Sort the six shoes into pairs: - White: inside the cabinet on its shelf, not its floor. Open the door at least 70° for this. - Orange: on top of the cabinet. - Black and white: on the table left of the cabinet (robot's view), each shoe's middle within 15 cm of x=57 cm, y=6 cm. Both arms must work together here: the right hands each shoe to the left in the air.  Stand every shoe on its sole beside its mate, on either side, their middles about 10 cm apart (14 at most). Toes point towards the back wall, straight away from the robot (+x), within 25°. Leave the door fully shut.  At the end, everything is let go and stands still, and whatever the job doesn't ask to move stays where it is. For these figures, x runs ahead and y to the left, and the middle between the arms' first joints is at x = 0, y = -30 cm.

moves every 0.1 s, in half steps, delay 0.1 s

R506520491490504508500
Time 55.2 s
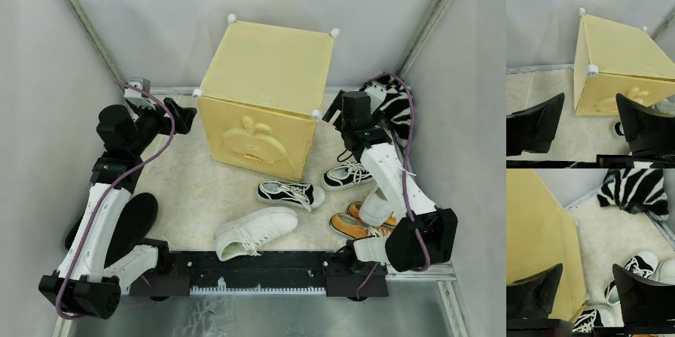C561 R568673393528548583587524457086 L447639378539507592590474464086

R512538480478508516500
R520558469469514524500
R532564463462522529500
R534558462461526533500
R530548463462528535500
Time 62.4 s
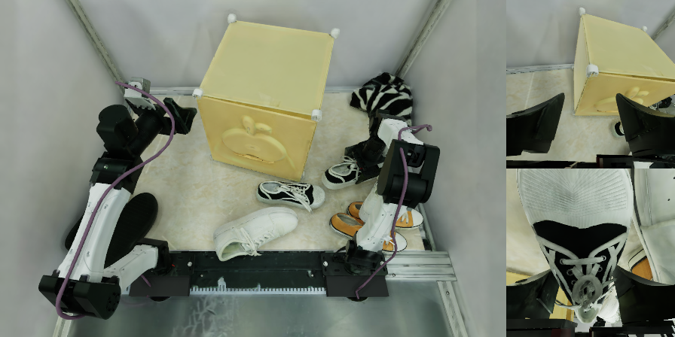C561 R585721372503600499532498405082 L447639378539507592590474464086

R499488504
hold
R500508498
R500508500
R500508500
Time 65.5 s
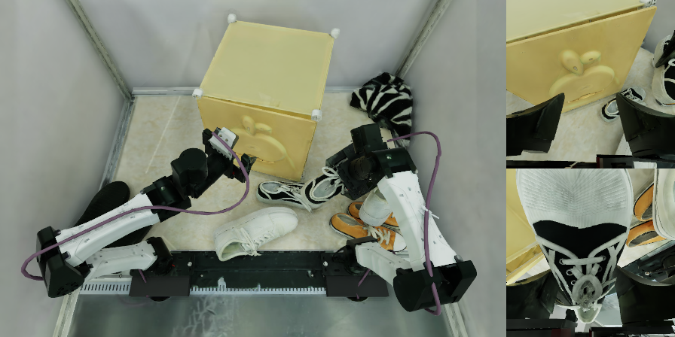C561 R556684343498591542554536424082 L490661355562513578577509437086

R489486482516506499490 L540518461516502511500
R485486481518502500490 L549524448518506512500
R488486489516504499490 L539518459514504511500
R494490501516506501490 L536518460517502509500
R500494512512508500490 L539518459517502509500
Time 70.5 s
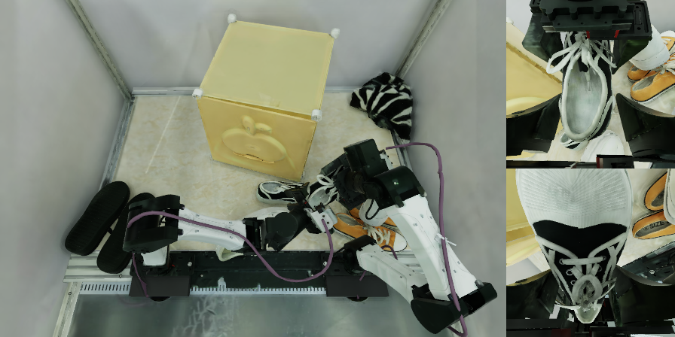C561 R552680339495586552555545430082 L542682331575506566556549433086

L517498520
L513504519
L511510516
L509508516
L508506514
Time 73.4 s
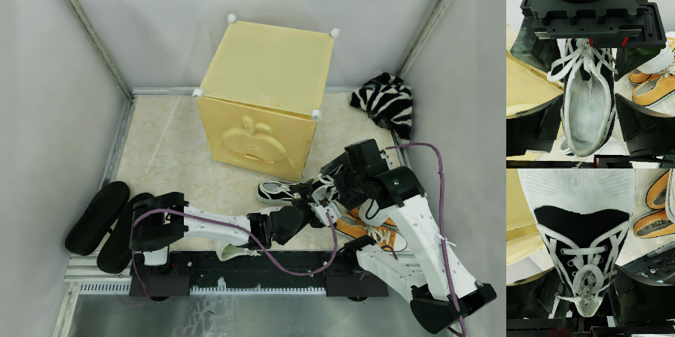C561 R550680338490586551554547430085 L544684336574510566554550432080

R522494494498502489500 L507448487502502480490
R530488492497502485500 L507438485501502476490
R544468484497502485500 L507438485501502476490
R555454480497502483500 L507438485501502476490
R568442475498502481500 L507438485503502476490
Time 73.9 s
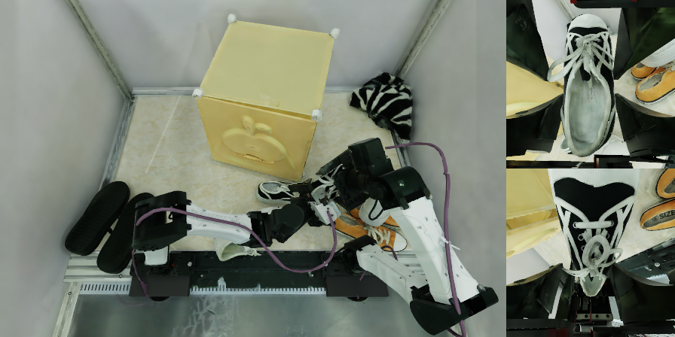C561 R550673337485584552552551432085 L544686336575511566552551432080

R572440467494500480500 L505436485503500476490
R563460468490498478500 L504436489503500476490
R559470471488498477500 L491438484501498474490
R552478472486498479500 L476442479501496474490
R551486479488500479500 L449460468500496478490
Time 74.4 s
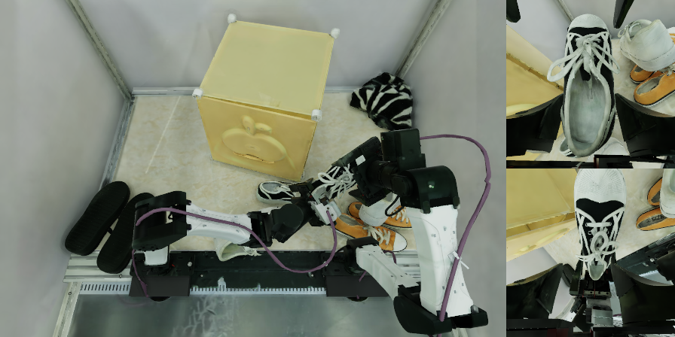C561 R557659335486582556551554433085 L544681334576505565556547431080

R544496484490502480500 L422486462499494484490
R534512482488500479500 L425510469500494492490
R529516485487500481500 L419514474499490494490
R531516490489504482500 L415508475497490493490
R532516494491504482500 L409502476497490493490
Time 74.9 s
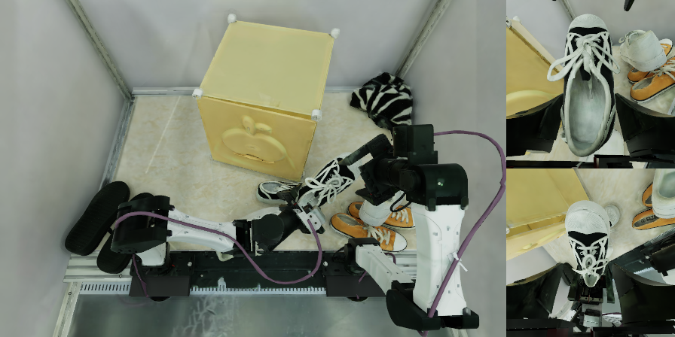C561 R558657334486582555552553433085 L532680328574501567560543433080

R533516496492506480500 L407482478498490489490
R535518497492506480500 L410466482497488485490
R533516500491506482500 L407464484497488485490
R544522513490510478500 L411462489497492483490
R556528527489512473500 L416462494497494483490
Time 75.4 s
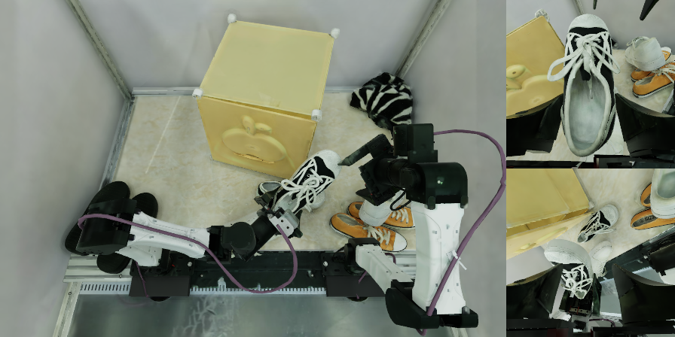C561 R559658334487583554553552433085 L518669324571492570568534435080

R564534537487516471500 L423464497497496483490
R559530532489514471500 L447486498498498489490
R569532542487516471500 L454488505500500490490
R580538550486518469500 L461490513500500490490
R592544561480522466500 L455480520500500488490
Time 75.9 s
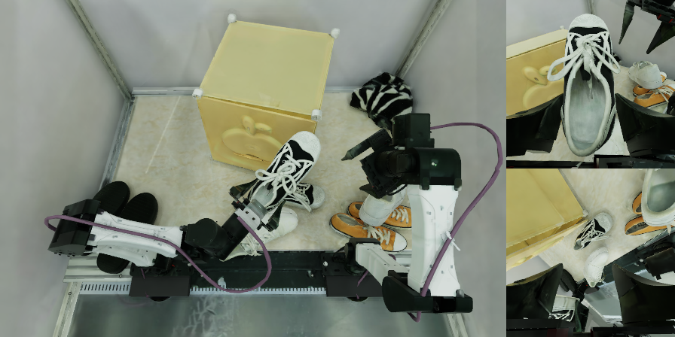C561 R565662340495588548551544426085 L506657325566481573575520437080

R580538550484516468500 L466484518500502490490
R581536546484516468500 L466482530502498490490
R586534548484516466500 L473488535502496492490
R594534549483520464500 L475486544503492494490
R587532544482516466500 L483490535503496496490
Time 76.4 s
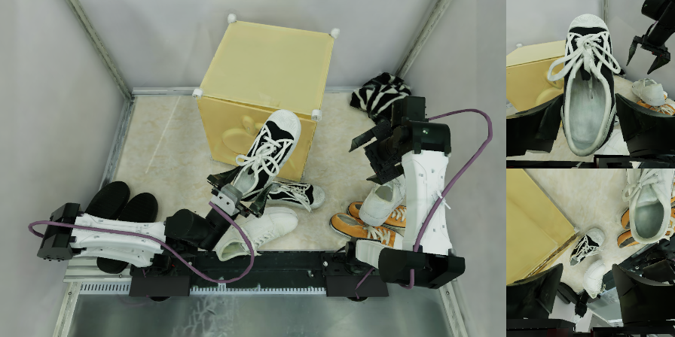C561 R575671353506594534547528416085 L495646333555473579583506444080

R587534544482518468500 L480484541503494494490
R590532542482520468500 L479478547503492494490
R597532548480522466500 L472472558504488493490
R584528537482518468500 L483476544503492496490
R576524527483518470500 L483482544504492499490
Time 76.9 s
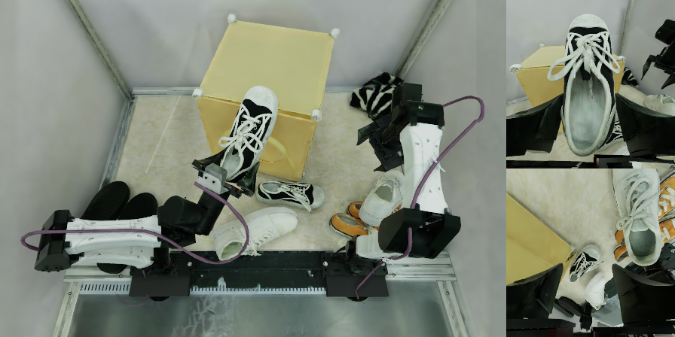C561 R584677362514596524543516411085 L486641344542468585590498456080

R570516518487516471500 L483486548504492501490
R569512520487516471500 L474488560504486501490
R563512512489516473500 L482494549502490502490
R551510502488512477500 L483494546502490502490
R541504490490510480500 L481496547501492504490
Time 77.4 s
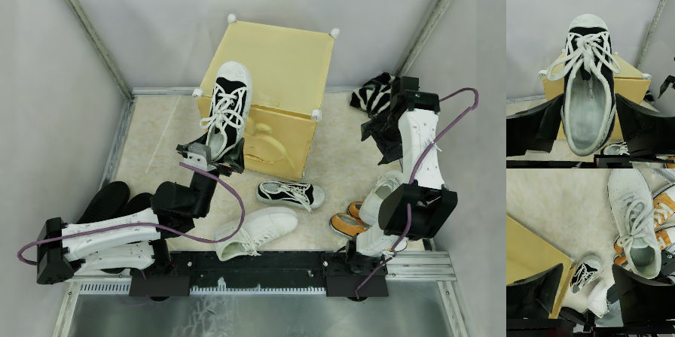C561 R588681367520596519540510409085 L477635353527465590594491468080

R536500485491508482500 L470496559501486504490
R534500484491506482500 L477502553501488506490
R534502484489506482500 L479504547500490508490
R534502484489506482500 L479508547498492510490
R534502484489506482500 L467506555498488508490
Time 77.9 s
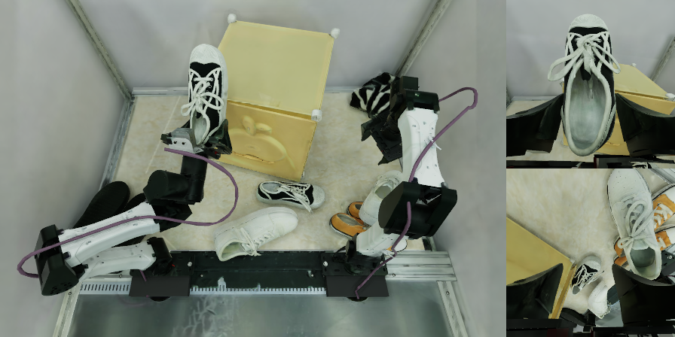C561 R589681368520596519540510409085 L466631362511462592597485482080

R534502482489506482500 L474508548498490510490
R534500482489506482500 L475512546498490510490
R532500484491506484500 L474518548496490511490
R527500485492506486500 L460518557496486511490
R521502486494504489500 L470518549496490511490
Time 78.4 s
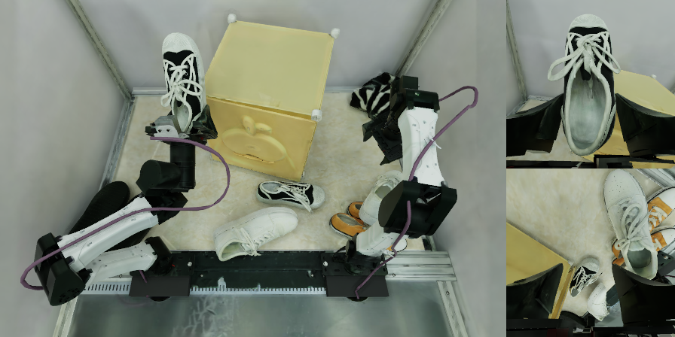C561 R591681367524596517539507408085 L452629370493461592598481499080

R514500491496504491500 L474526550493492513490
R507500495 L475534554491494515490
R503500496 L465538562489492516490
L475538556487494516490
L483548558482498517490
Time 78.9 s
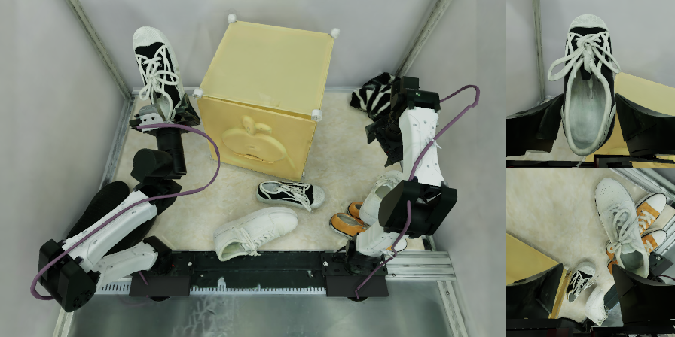C561 R593681365529595514538503408085 L438630377478462590597480515080

L488560561480500519490
L480572571478498520490
L483570564478500518490
L492580564474504517490
L498584563472508517490
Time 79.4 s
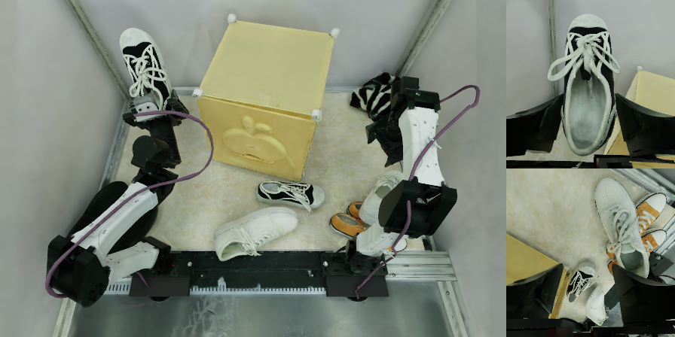C561 R593681365529595514537503407085 L431636385472467590596484524080

L493596568470508517490
L496592562471506515490
L498596561471508515490
L501598559471512513490
L496602564469512512490
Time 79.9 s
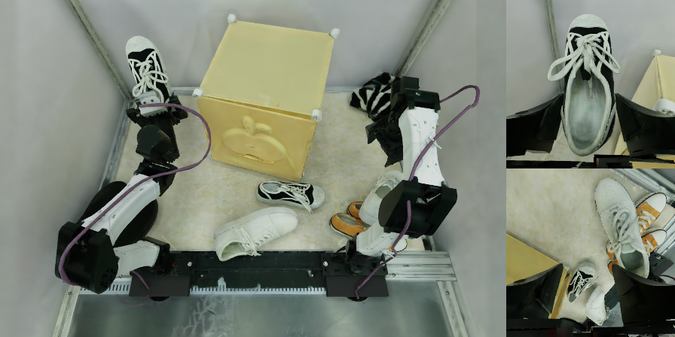C561 R593681365529595514537503407085 L427647395472477593596492526080

L498588553474510509490
L503592549472512509490
L505590548474514507490
L500596553473514505490
L497586544475512503490
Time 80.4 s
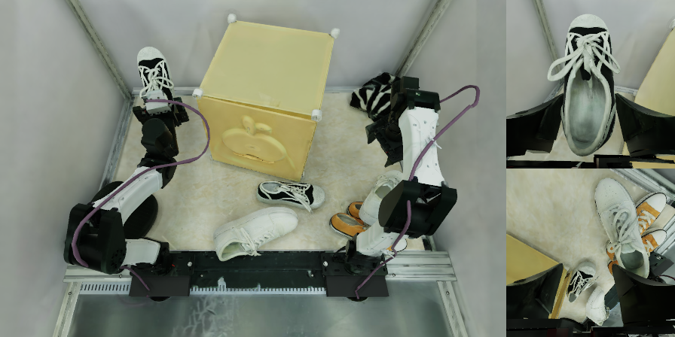C561 R593681365529595514537503407085 L424662403476489596597500524080

L500588543475514503490
L504588540475516501490
L503594545473516501490
L502586539475514501490
L501592535474514499490
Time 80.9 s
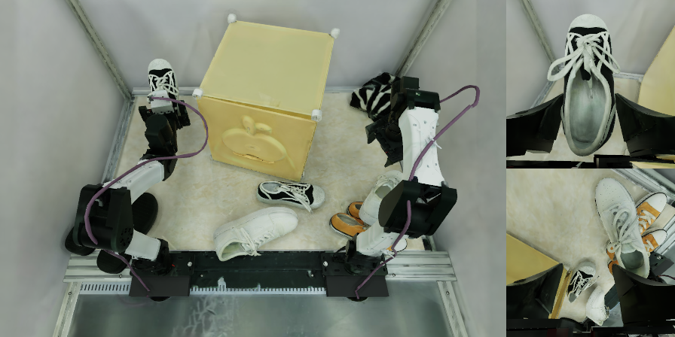C561 R593681365528595514537503407085 L423677410481504598598504518080

L502592533474516497490
L499598536472516497490
L500586531476514497490
L499594528474514497490
L499594526474514495490
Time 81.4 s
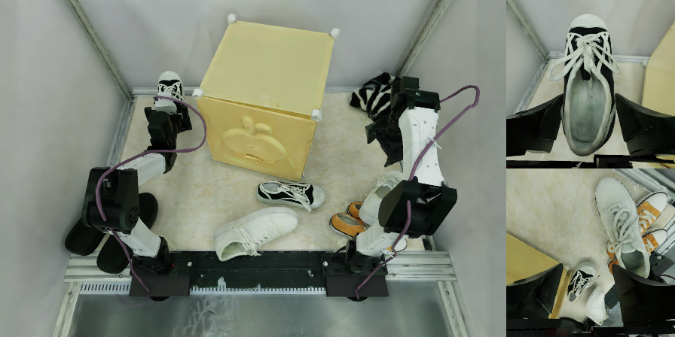C561 R593681365528595514537503407085 L423691416488518598599504511080

L496598532475516493490
L495590526479514494490
L497584518481512494490
L497572514483510495490
L499560514487508495490
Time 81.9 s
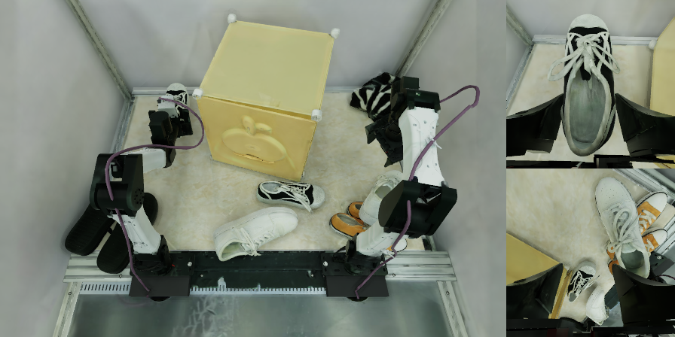C561 R593681365528595514537503407085 L422706420495530595600502505080

L495552513489508496490
L494550509491506496490
L493546507491504496490
L493540507493504496490
L495534507494504499490
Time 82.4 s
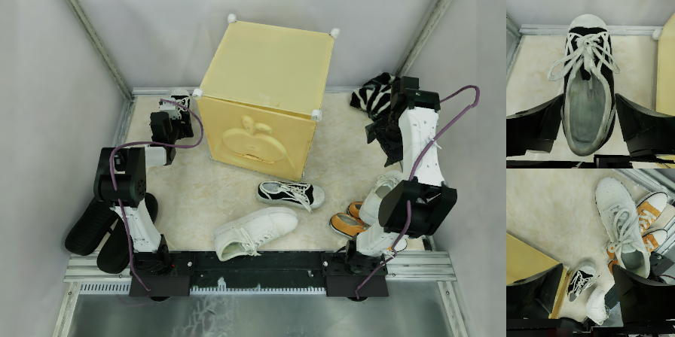C561 R593681365528595515537503407085 L421712422498534594600500502080

L493532507494504499490
L491532506494502501490
L491532504
L491528502
L492524498
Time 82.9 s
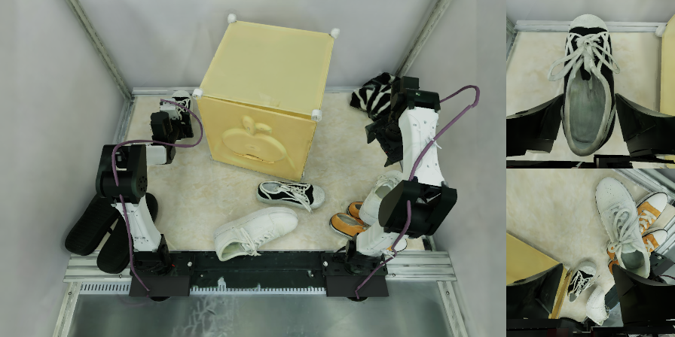C561 R593681366528595515537503407085 L421715423499536593600500502080

L494520499
L494518499
L494518499
L494518499
L494516499
L496510499
hold
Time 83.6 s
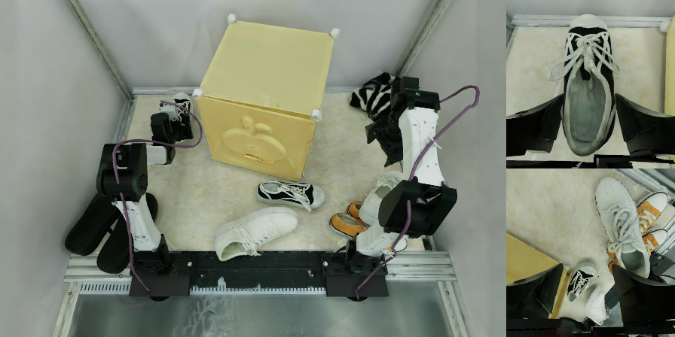C561 R593681365528595514537503407085 L420717423499538593600500502080

hold
hold
hold
hold
hold
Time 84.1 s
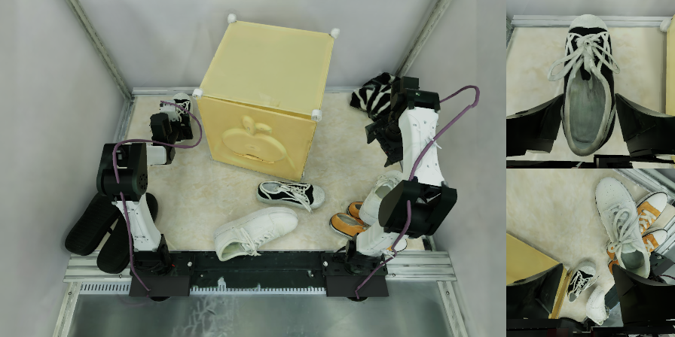C561 R593681365528595514537503407085 L420717423499537593600500501080

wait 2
L502512511504502501490
L502522521509502504490
L504542523509504504490
L504556521506504503490
L506548513
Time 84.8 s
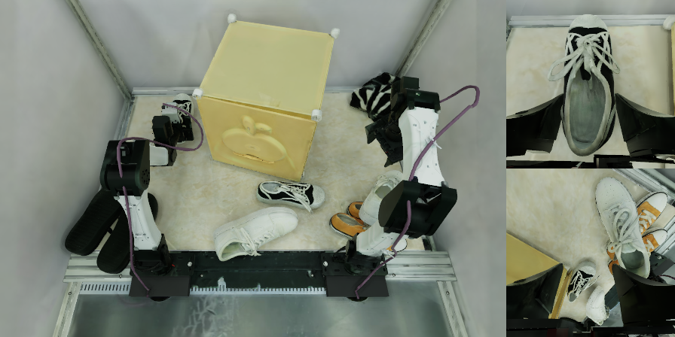C561 R593681365528595515537503407085 L420724425499536593600502500080

L504532509
L502512509506502499490
L503508505
L504506501500500500514
L502506498498500500506
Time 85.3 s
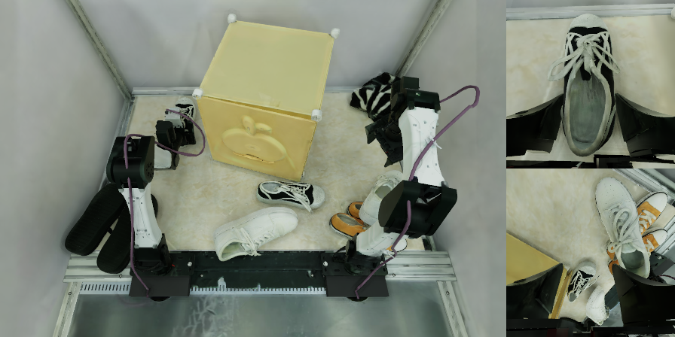C561 R593681365528595515537503407085 L421728426500534594600502499080

L502506498498500500506
L502518492492500498500
L502530478484500499500
L502534470478500500500
L501520464478500500500
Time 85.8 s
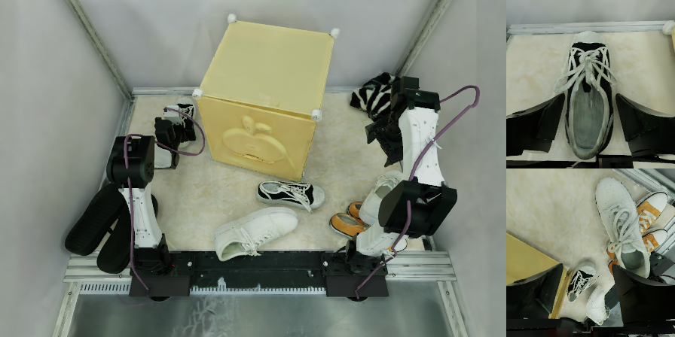C561 R593681365528595515537503407085 L421724429500527596600502499085

L502506458478500500500
L503486442480500500500
L504482427482500500500
L503498411480500500500
L501516411480500500500
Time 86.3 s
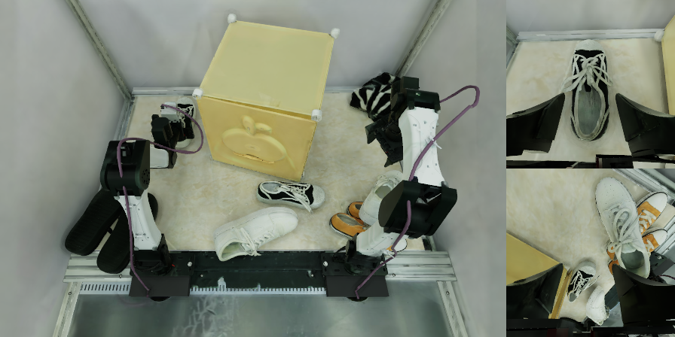C561 R593681365528595515537503407085 L421713424500524597600502499085

L502532415478500500500
L502538427480500500500
L504540436480500500500
L503538442480500500500
L503538445482500500500
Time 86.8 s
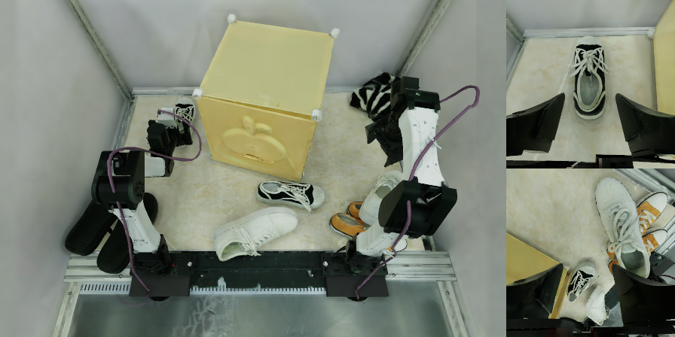C561 R593681365528595515537503407085 L421712415501526597600502499085

L500536449482500500500
L502538449482500500500
L503538456482500500500
L500542459480498498500
L495548464480496498500
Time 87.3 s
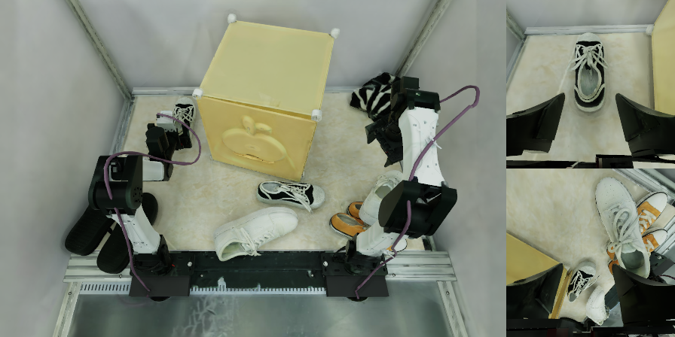C561 R593681365528595515537503407085 L421711412501526597600502499085

L495550464478496498500
L497550465478496498500
L496548467478498498500
L496548467478498498500
L498548467478498498500
L496548467478496498500
L496546469480498498500
L497536475484498499500
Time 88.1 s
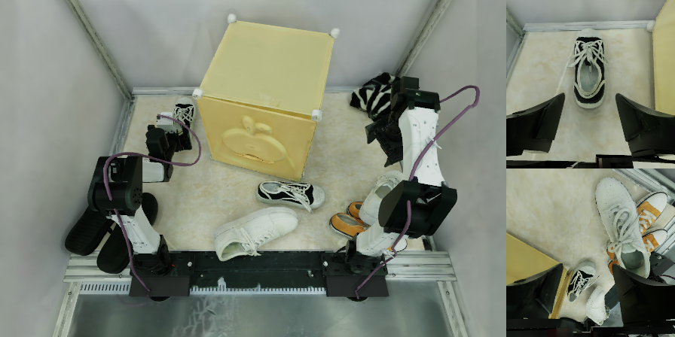C561 R593681365528595515537503407085 L421714410501530595600502499085

L499526484488498500500
L500514492492498498500
L501506496
hold
hold
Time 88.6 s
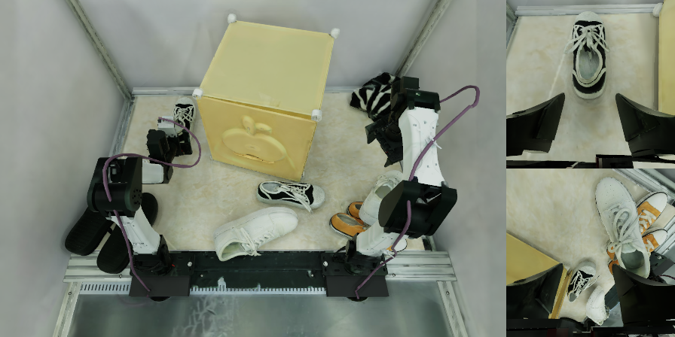C561 R593681365528595515537503407085 L421718407500536593600501499085

L500496502
L500496502
L500496502
L500496502
L500496502
L500496502
L502496502
L502496502
L517496477496508509460
L532494451492514519460
L528498452490514518460
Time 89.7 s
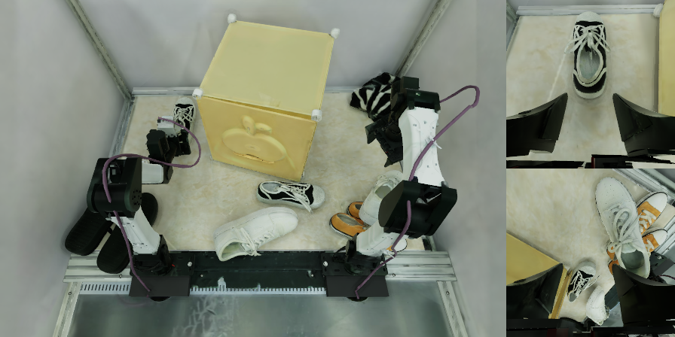C561 R593681365528595515537503407085 L421716405500536593600502499047

L544500443489520524485
L547508438485522526489
L553518425480526529500
L560514422482530531500
L560512424483532533500
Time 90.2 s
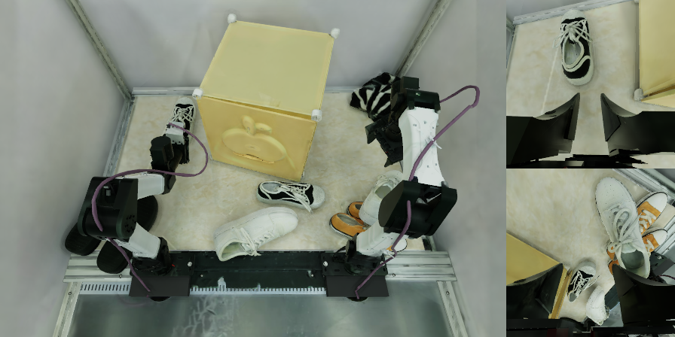C561 R593681365528595515537503407085 L430711395508538592598514486033

L555522425481530533500
L561522428479530535500
L562518433479532535500
L554518443481528533500
L556518444481530535500
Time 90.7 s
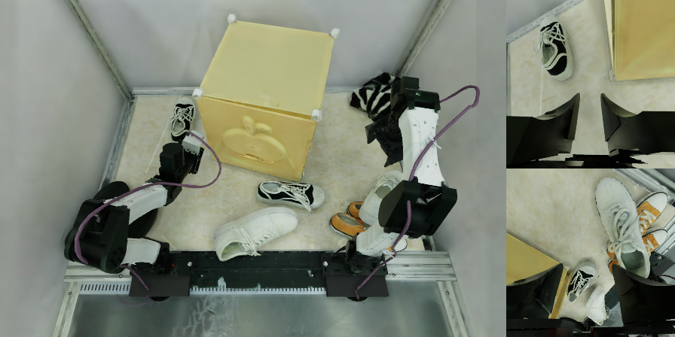C561 R593681365528595515537503407085 L445709382520545587589529465033

L558514444481530537500
L552512453481526533500
L559502459483528533500
L561498461483528535500
L553502468484526531500
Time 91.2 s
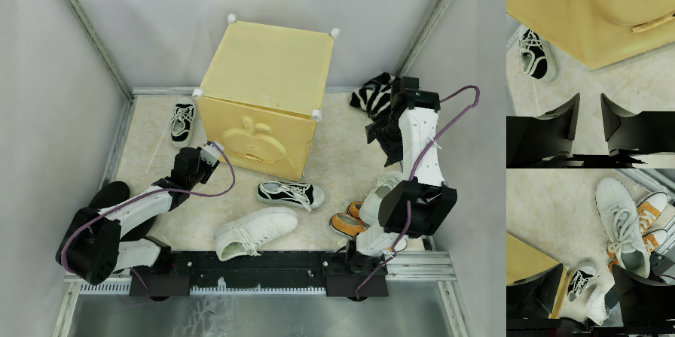C561 R593681365528595515537503407085 L457708373528555579575539446033

L558502464483528533500
L556506462482528537500
L552510465483526535500
L560510463482528537500
L558510463482528541500
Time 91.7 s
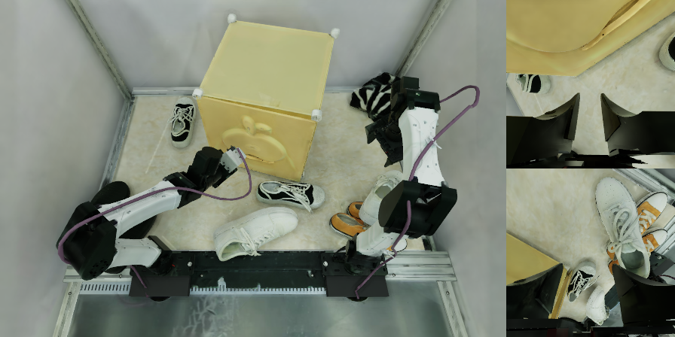C561 R593681365528595515537503407085 L468706368532563571561544434033

L553510468482526537500
L560508465482530539500
L556510462484530542500
L549512467484526538500
L558512463486530540500
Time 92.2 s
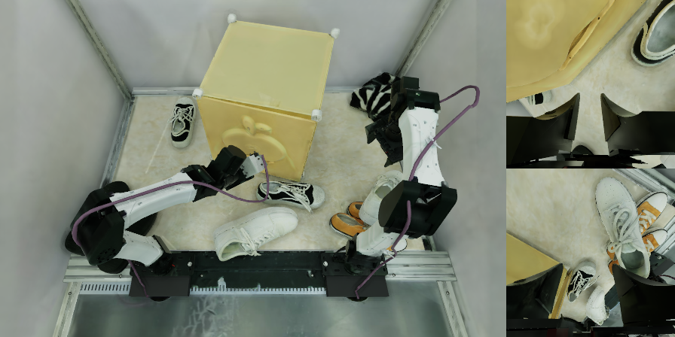C561 R593681365528595515537503407085 L483703362533572561540548422032

L558514464486532542500
L551512469486528538500
L557514468484530538500
L551518469484530538500
L555520470483530535500
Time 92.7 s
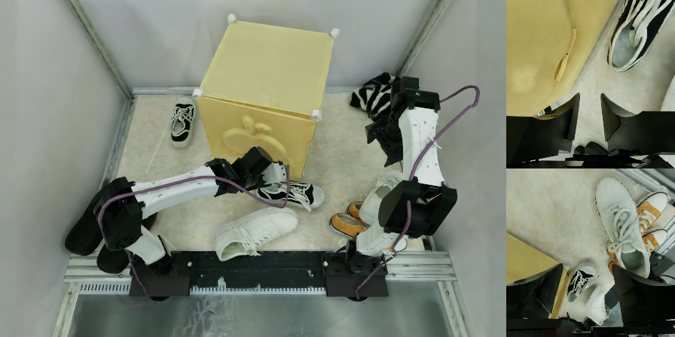C561 R593681365528595515537503407085 L496701358530581551517548414032

L552522474483530533500
L540522475484526529500
L532522480485524526500
L526522481486522522500
L522522480486520520500
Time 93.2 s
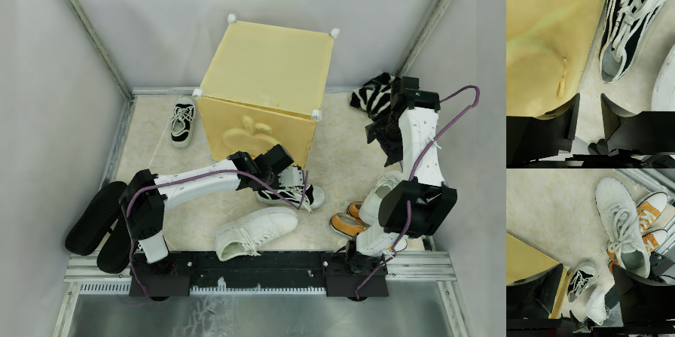C561 R593681365528595515537503407085 L504701357527585545504546411032

L518524481488516518500
L517522485491514515500
L516520489491510513500
L518516493494508511500
L519514496494508509500
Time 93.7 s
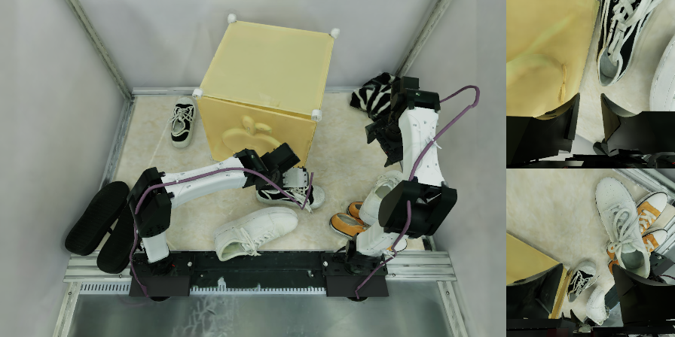C561 R593681365528595515537503407085 L507701357526586543500545410032

L514518492494508509500
L508520489494508511500
L506522489494508511500
L506522489494508511500
L506522489494508511500
L506522489492508511500
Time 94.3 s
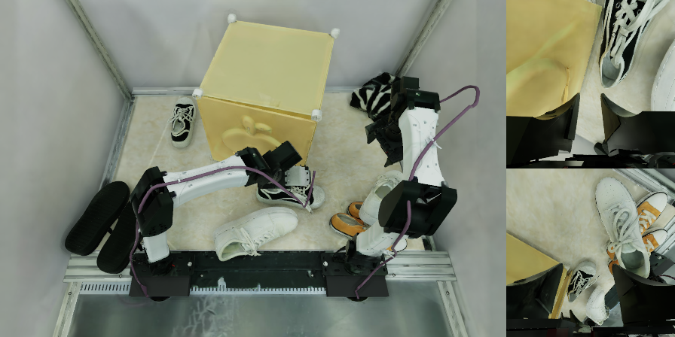C561 R593681365528595515537503407085 L508701357526587543498545411032

L504522489494506509500
L502516490495504507500
L499506494
hold
hold
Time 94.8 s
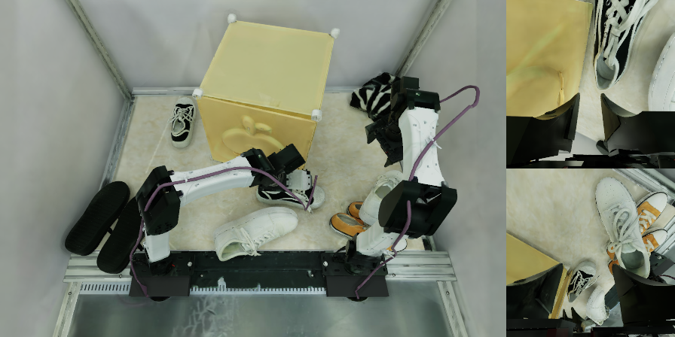C561 R593681365528595515537503407085 L508703356523589540494542409032

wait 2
L509520504504498499500
L517540507509496498500
L517566516509496498500
L512582523508494500500
L501572525508494502500
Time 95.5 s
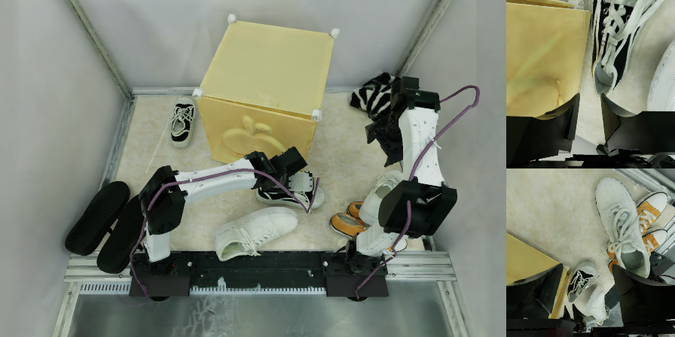C561 R593681365528595515537503407085 L511711356523589540494543410032

L500558529508494500500
L498544530506496499500
L497540528504498499500
L493540525
L488538522
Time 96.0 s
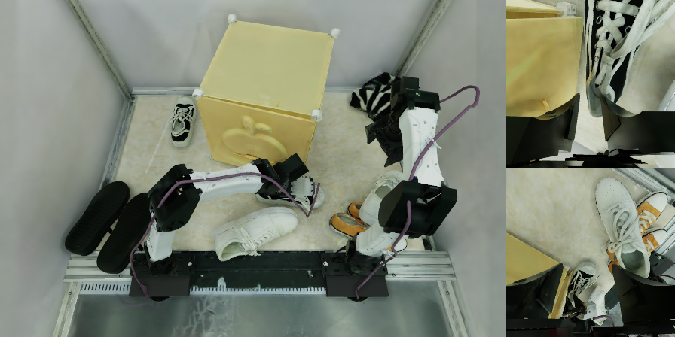C561 R593681365528595515537503407085 L513717358525588541493544411032

L484536519
L484538517
L483540515
L481540513497496504500
L478538510497496506500
